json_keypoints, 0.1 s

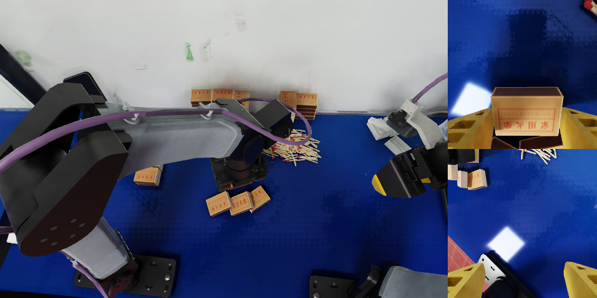R 192 -243 147, -1 50 -87, 49 -75 -44, 61. L 220 22 23, 9 4 -100, 39 -92 0, 49. Camera -12 -13 619, 45 11 -89, 11 -99 -7
{"right": {"points": [192.5, -303.3, 251.3, 171.9, -212.5, 165.3, 211.4, -273.7, 129.6]}, "left": {"points": [209.5, 16.9, 142.3, 233.2, -10.1, 22.7, 206.2, 53.1, 22.9]}}

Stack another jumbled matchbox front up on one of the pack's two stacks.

{"right": {"points": [197.4, -282.3, 249.3, 168.0, -198.9, 158.5, 215.9, -256.9, 126.5]}, "left": {"points": [209.6, 41.4, 173.0, 226.9, 16.4, 52.9, 208.9, 75.3, 53.9]}}
